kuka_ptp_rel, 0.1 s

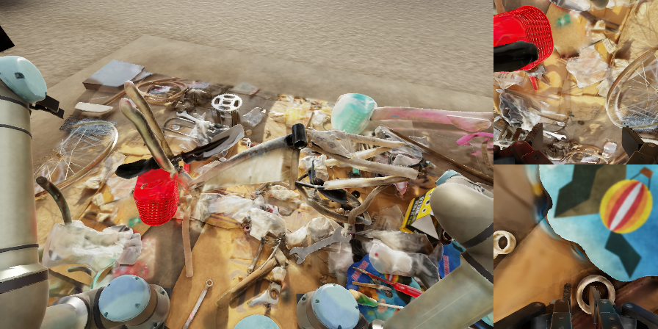R joints -142 -128 -82 -63 90 -74, 316 -921 38, -4 6 -100, -38 92 7, 23. L joints 110 -107 81 -90 -99 17, 378 529 564, 46 0 -89, -1 100 0, 88. Camera -121 -48 960, 65 2 -76, 4 -100 1

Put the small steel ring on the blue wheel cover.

R: PTP_REL {A1 0.00, A2 0.00, A3 -0.04, A4 0.09, A5 0.01, A6 -0.01}
R: GRIP(0.4)
